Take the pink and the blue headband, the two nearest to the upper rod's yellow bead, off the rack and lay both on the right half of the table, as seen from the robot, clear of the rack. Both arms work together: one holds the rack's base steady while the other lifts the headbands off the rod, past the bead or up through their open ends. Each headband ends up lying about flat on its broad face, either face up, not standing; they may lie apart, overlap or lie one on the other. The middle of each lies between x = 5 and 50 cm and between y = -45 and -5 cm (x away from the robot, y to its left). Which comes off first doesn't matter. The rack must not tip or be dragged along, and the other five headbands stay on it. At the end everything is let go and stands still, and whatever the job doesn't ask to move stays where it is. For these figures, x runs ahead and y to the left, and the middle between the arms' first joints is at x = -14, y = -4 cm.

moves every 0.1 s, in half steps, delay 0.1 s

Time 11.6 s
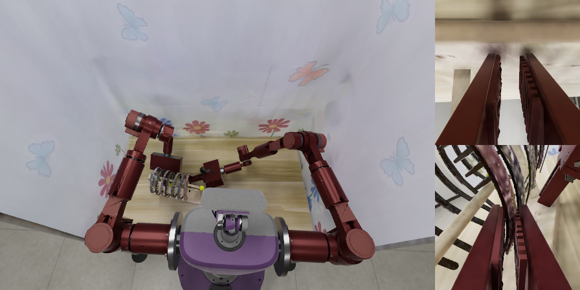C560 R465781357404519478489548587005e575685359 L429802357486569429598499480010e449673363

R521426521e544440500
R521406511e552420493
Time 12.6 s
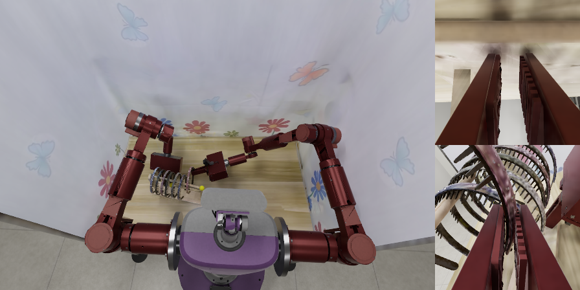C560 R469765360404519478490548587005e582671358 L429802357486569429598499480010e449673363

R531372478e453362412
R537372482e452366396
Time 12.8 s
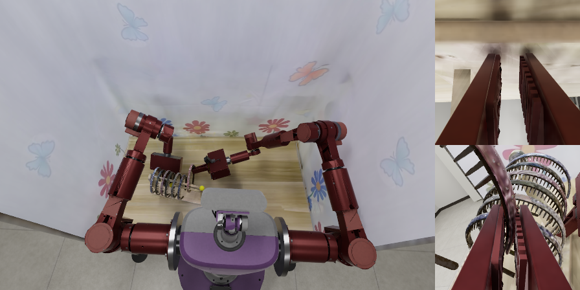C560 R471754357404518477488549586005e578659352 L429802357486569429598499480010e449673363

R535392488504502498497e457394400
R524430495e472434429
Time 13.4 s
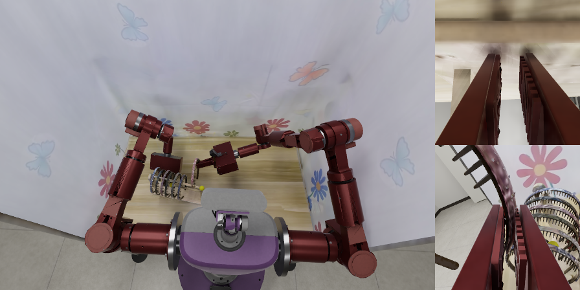C560 R478731354404519478489548587004e570637332 L429802357486569429598499480010e449673363

hold
R502506500e500500502
R510518497494500494497e500502502
R522536491487500485497e498502500
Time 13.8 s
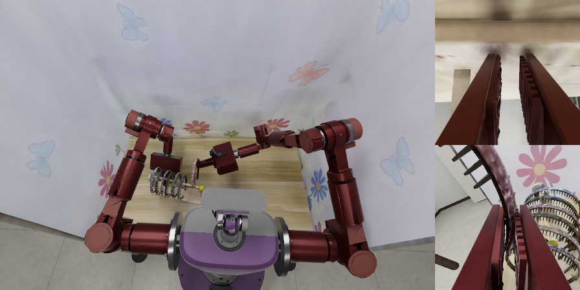C560 R478732354404519478490549587004e569637333 L429802357486569429598499480010e449673363

R533552488483500477497e498502500
R543566486479500473497e496504502
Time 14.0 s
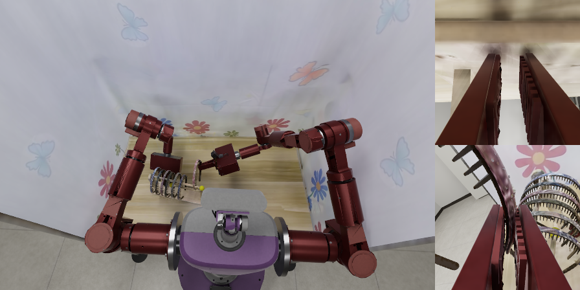C560 R481736353406524477493554584004e569637333 L429802357486569429598499480010e449673363

R555578483476502467497e496506504
R569588480474504461497e496506502
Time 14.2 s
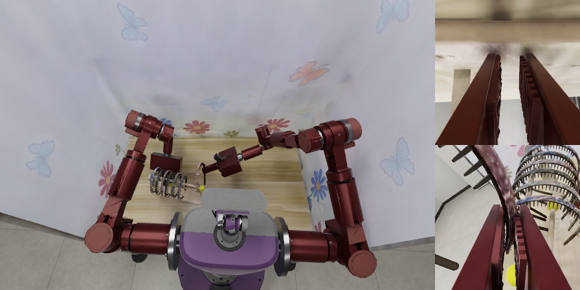C560 R486744352409532475500562579004e569638333 L429802357486569429598499480010e449673363

R581592478472506457497e494508502
R593596477469508454497e494508504
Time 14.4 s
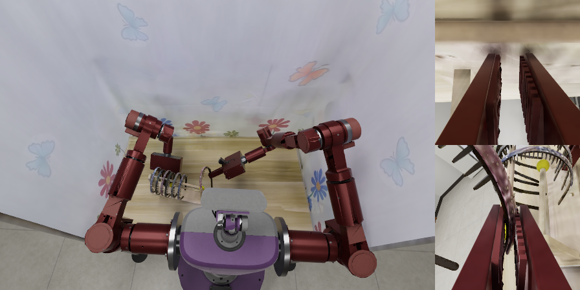C560 R494753350414543472511569571004e568639333 L429802357486569429598499480010e449673363

R605596478469510450497e494510504
R611590480471512447497e494510504
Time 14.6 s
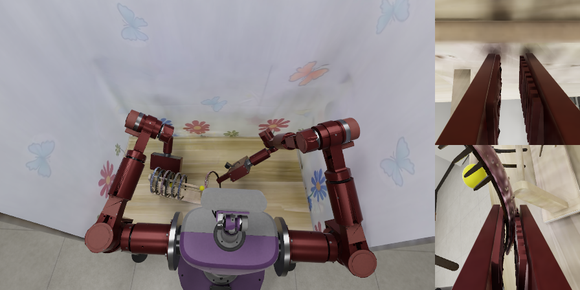C560 R504764347422554469527574562004e568640334 L429802357486569429598499480010e449673363

R621586480473516447497e492510504
R627578481475518447497e492510504
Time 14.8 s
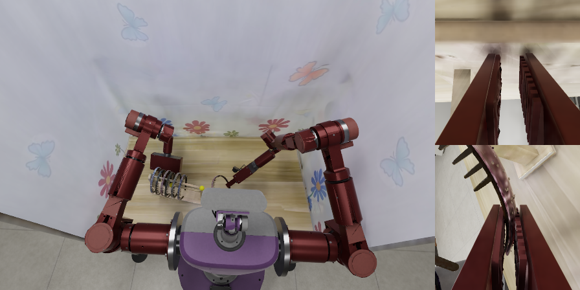C560 R516773345432565467545573552004e567641334 L429802357486569429598499480010e449673363

R629570483477518447497e494510504
R631560487481518447497e494510504
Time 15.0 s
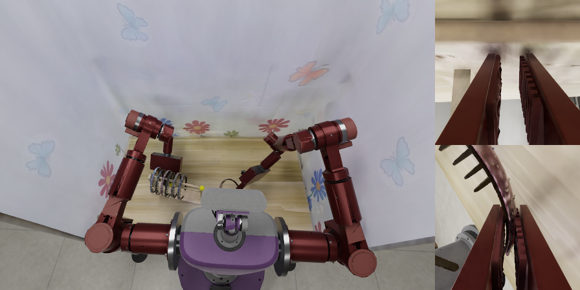C560 R530782343444575464562567541004e566642335 L429802357486569429598499480010e449673363

R630550489485520449497e494508502
R622540492490520454497e494508502
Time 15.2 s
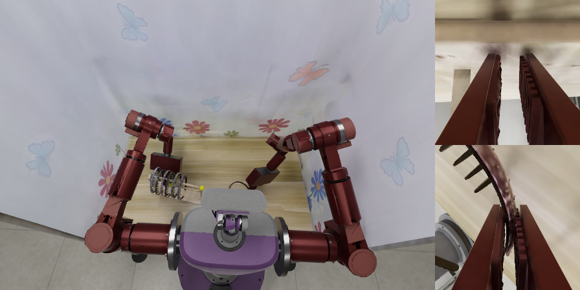C560 R544788342457582463577555531005e566643335 L429802357486569429598499480010e449673363

R614532494492518458497e494510504
R608524494492516460497e496508504
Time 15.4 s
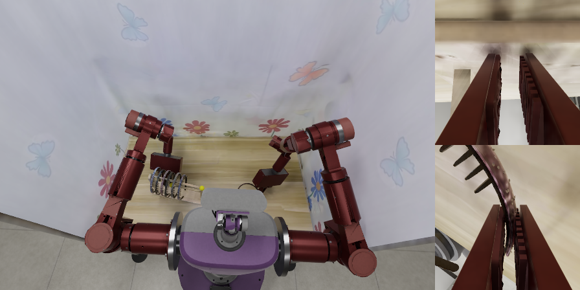C560 R554791341465586462586545525005e565643335 L429802357486569429598499480010e449673363

R594518497494514464497e496508502
R578512500499514472497e496506502
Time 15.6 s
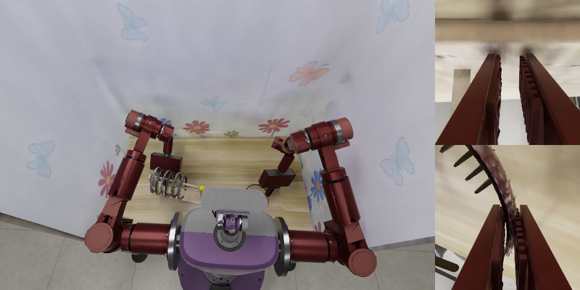C560 R566794341476589461593532517005e565644336 L429802357486569429598499480010e449673363

R562508499499510478497e498504500
R546504500499508484497e498502502
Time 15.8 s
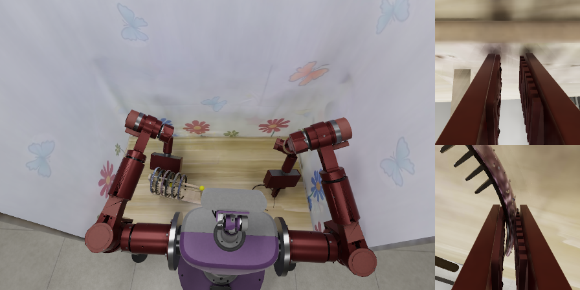C560 R576796340486591462597520511005e564645336 L429802357486569429598499480010e449673363

R526502501499504490497e498502500
R510500501e500500500
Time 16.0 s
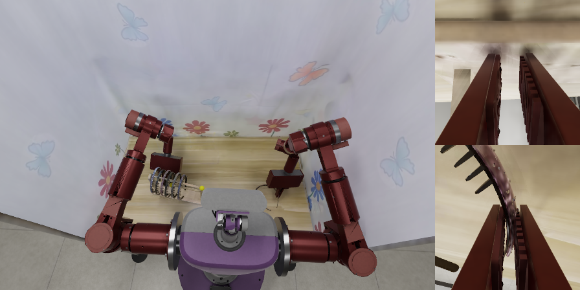C560 R580796340489592462599515508005e564645336 L429802357486569429598499480010e449673363

hold
hold
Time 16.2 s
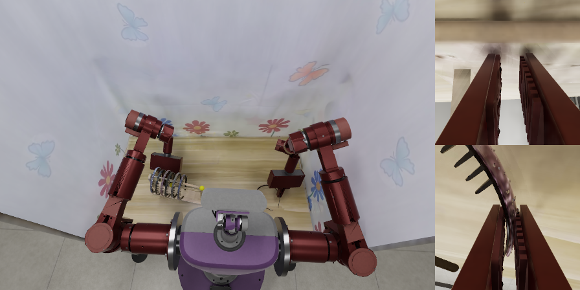C560 R581796340491592461599513508005e564645336 L429802357486569429598499480010e449673363

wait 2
R500516500e505510510
R500546500e507530528
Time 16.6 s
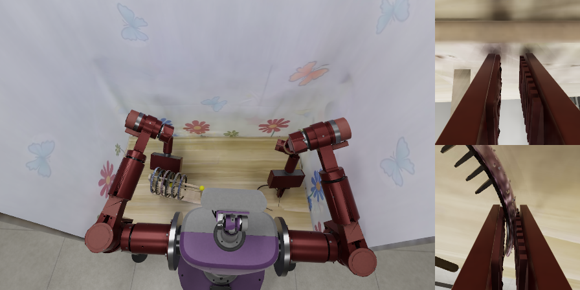C560 R581797340491592461599513508005e564646337 L429802357486569429598499480010e449673363

R500550498e508536530
R500526496e505518516
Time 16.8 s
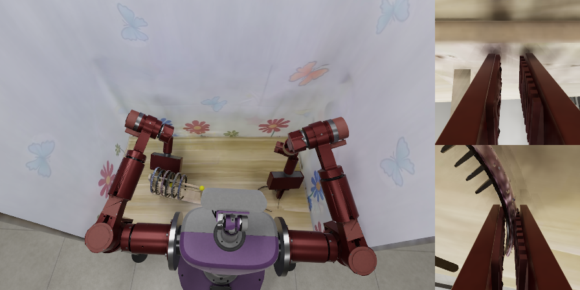C560 R582802340491592461599513508005e565649339 L429802357486569429598499480010e449673363

R500506498
hold
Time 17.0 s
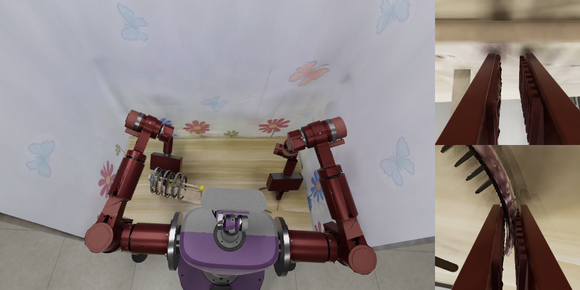C560 R582804339491591461599513508005e565651341 L429802357486569429598499480010e449673363

hold
hold
R500500500500500500523
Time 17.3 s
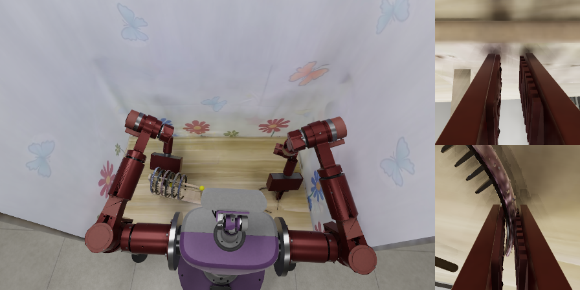C560 R582804339491591461599513508005e565651341 L429802357486569429598499480010e449673363

R500500500500500500523
R500500500500500500509
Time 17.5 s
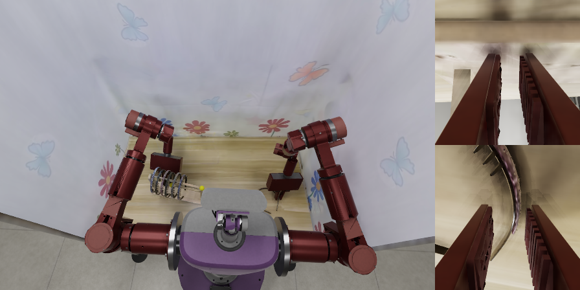C560 R582804339491591461599513508022e565651341 L429802357486569429598499480010e449673363

hold
hold
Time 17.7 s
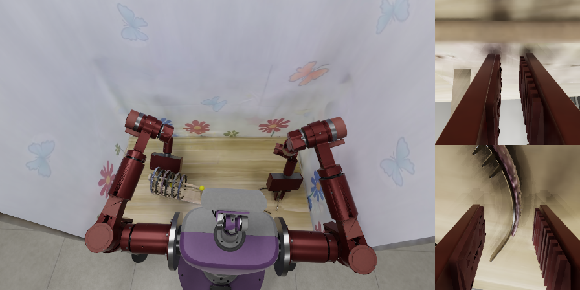C560 R582804339491591461599513508027e565651341 L429802357486569429598499480010e449673363

hold
R500472502
R500446504
R478426509504498506500
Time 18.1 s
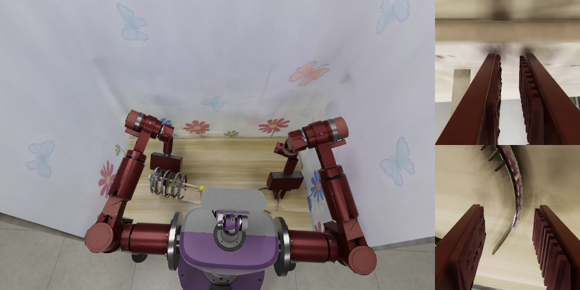C560 R582802340491592461599513508027e565649340 L429802357486569429598499480010e449673363

R454414508507496510500
R439414511507494512500
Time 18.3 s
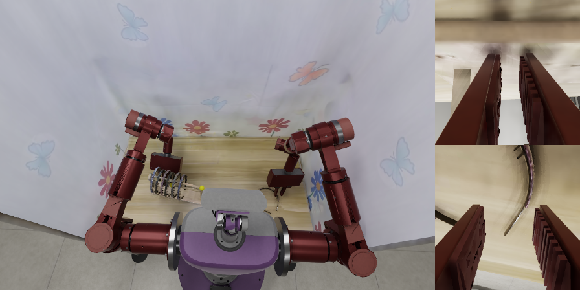C560 R578792341489592463598516509027e565642333 L429802357486569429598499480010e449673363

R431418512507494512500e500438434
R429418512507496512500e502442434
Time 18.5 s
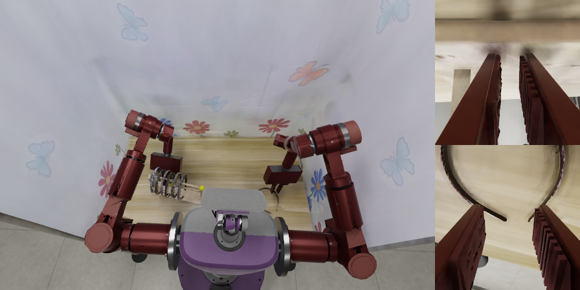C560 R571783342486592465597520512027e564635326 L429802357486569429598499480010e449673363

R429418512507494512500
R458452508504496506500
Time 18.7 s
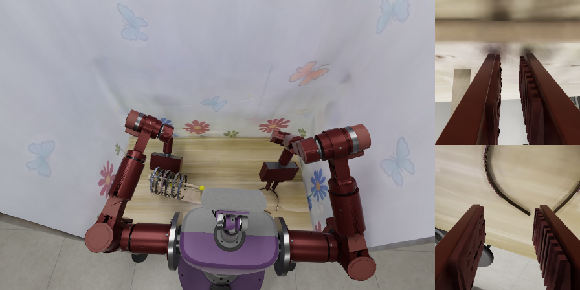C560 R564774343482592466596524514027e564630320 L429802357486569429598499480010e449673363

R490488503
hold
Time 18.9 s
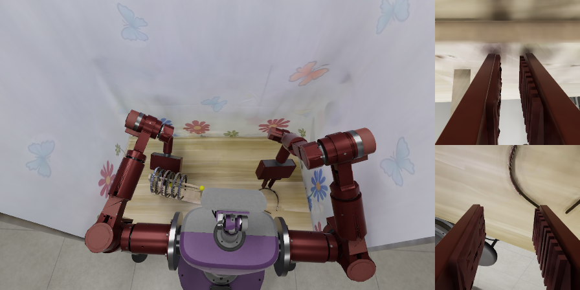C560 R560770344481592467595525515027e563627316 L429802357486569429598499480010e449673363

hold
hold
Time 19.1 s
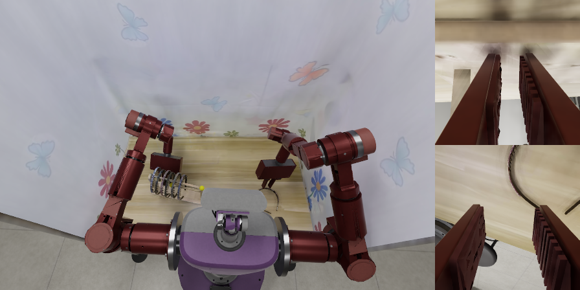C560 R560770344481592467595525516027e563627316 L429802357486569429598499480010e449673363

R496500500500500502500e502500502
R486504501500496506500e500504508
R472508501499492512500e501510516
R458514502499488518500e501516524
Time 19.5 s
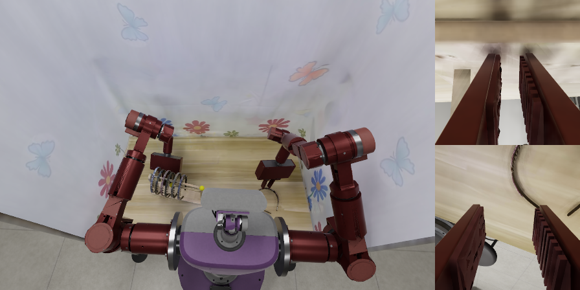C560 R559771344480592467595527517027e563627316 L429802357486569429598499480010e449673363

R446516503499486522500e502522530
R436518503499484528500e500526536
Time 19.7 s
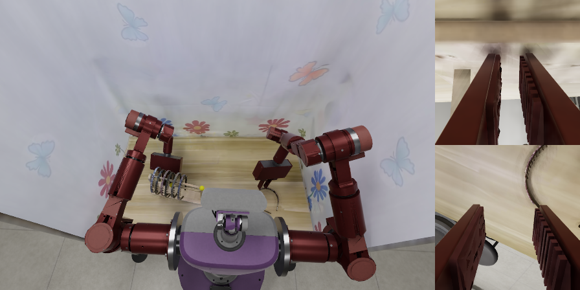C560 R554772344474590465591535522027e564630320 L429802357486569429598499480010e449673363

R426520504500480534500e500532542
R418520504502480536500e500538544
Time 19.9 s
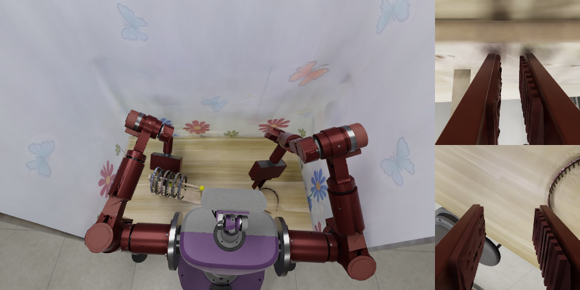C560 R546774344466587463585545529027e564632324 L429802357486569429598499480010e449673363

R410520507504480540500e500540544
R404518509506480544500e503546548
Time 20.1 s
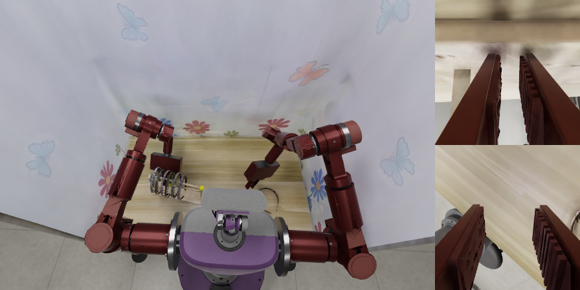C560 R537776345457582462575556536027e564637328 L429802357486569429598499480010e449673363

R402516511510480546500e502550546
R400512511513482547500e500552544
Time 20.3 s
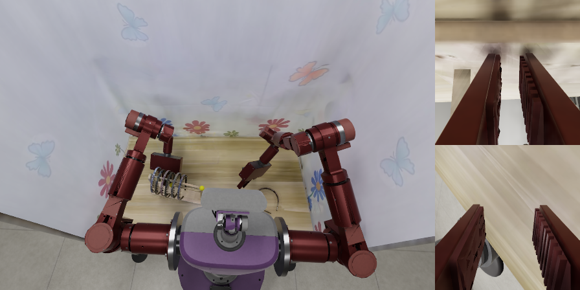C560 R530778346450577461565564541027e564640332 L429802357486569429598499480010e449673363

R401508515515486547500e500556544
R403506517517488547500e502558542
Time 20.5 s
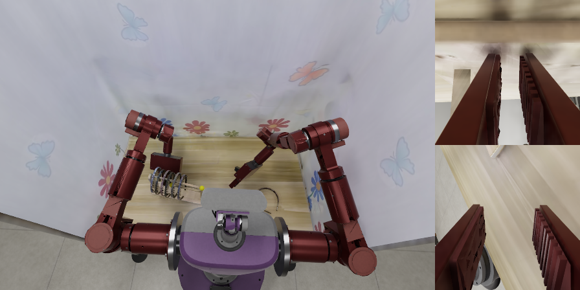C560 R516779348437567461545573551027e564647338 L429802357486569429598499480010e449673363

R407504519519490547500e502560540
R413502521520492545500e500560536
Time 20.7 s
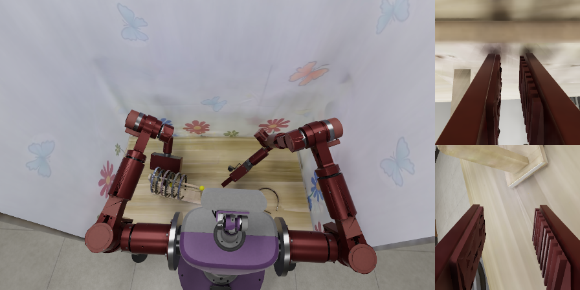C560 R506779351428558462529575559027e564653342 L429802357486569429598499480010e449673363

R419500524522496543500e500558532
R425498524522500541500e499556528
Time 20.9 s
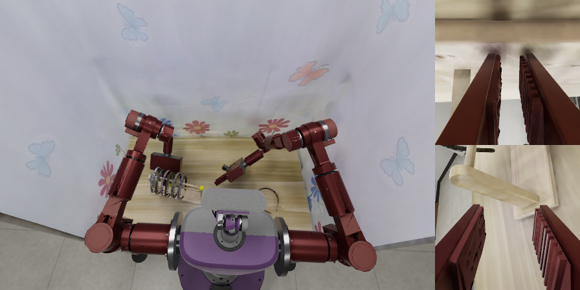C560 R497779353420548464515574566027e564659346 L429802357486569429598499480010e449673363

R435496523522502537500e499554524
R443496525522502533500e501550520
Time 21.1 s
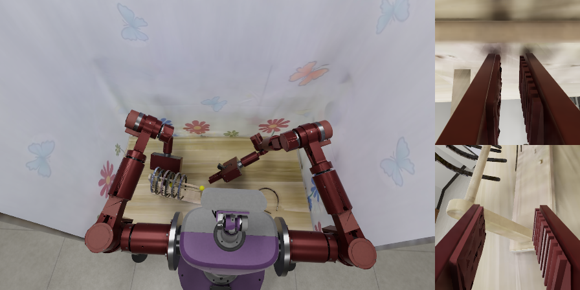C560 R489779356413539468504569572027e564665349 L429802357486569429598499480010e449673363

R453496523520504529500e501546518
R461496520517504523500e501538514
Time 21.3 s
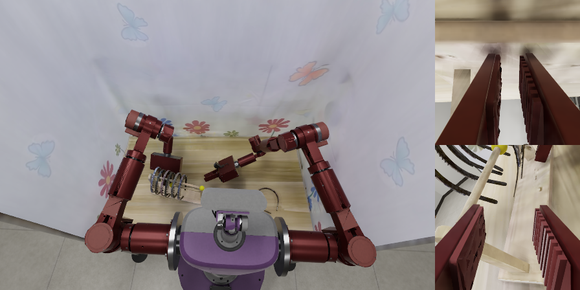C560 R485779358410533471498564577027e564669350 L429802357486569429598499480010e449673363

R471498516515504517500e499530510
R481498511511504513500e498522506
